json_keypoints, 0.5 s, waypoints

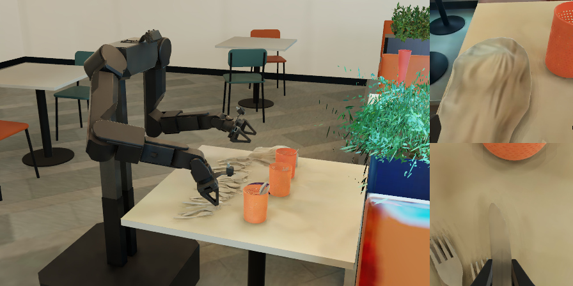R 476 -301 62, 37 14 -92, 39 -92 2, 14. L 440 251 117, 92 5 -38, 4 -100 -2, 99. Camera 1003 -1722 833, -33 88 -34, 94 35 0
{"right": {"points": [432.2, -317.4, 171.9, 469.7, -285.4, 61.2, 482.7, -316.6, 61.8]}, "left": {"points": [328.8, 244.6, 162.4, 442.2, 191.2, 115.4, 437.0, 310.0, 118.3]}}

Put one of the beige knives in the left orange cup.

{"right": {"points": [449.6, -171.2, 220.8, 525.0, -126.5, 137.7, 535.5, -152.0, 138.1]}}
